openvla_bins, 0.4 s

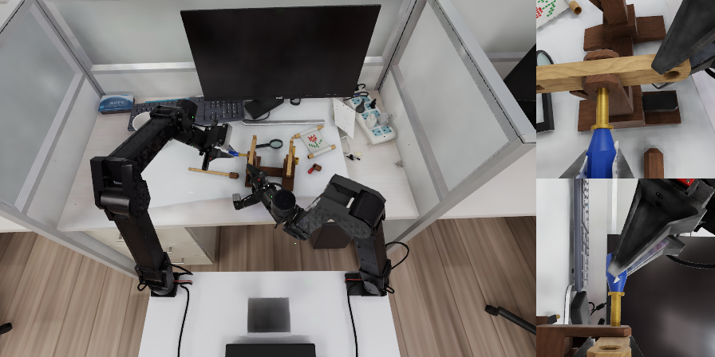R -55 -31 865, -55 -74 38, -2 -44 -90, 22. L -116 -80 885, 77 31 56, -12 93 -36, 18. Camera 833, -1 -50 -87

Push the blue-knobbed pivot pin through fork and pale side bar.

127 129 127 127 128 126 27 129 128 128 102 126 130 12
